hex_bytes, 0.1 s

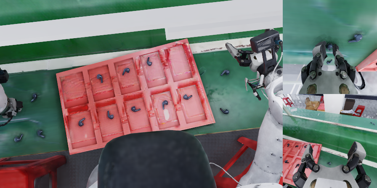R 301 941 333, -38 28 88, 92 -2 40, 119. L -451 1207 148, 0 100 0, 98 0 19, 19. Camera 1221, 0 99 17, 100 0 0

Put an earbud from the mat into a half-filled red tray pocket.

76A81E7DE85073B7982C37FE80A773800800800E5C
